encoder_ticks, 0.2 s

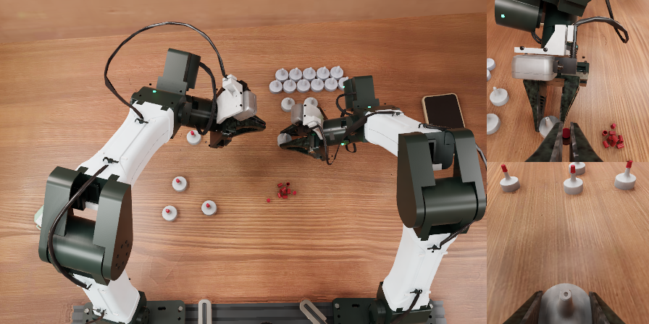R joints 6 121 67 -21 -61 -68, 373 -67 47, 5 89 -45, 99 -10 -8, 31. L joints -16 109 75 -30 62 57, 354 -5 170, -3 -90 -44, -100 1 5, 7. Camera 27 9 911, 32 2 -95, -1 -100 -3
2114,3429,2807,1809,1356,1275,31,1869,3289,2896,1712,2755,2696,7

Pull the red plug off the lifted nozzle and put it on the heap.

2052,3452,2868,1754,1367,1210,20,1859,3220,2760,1850,2726,2635,0
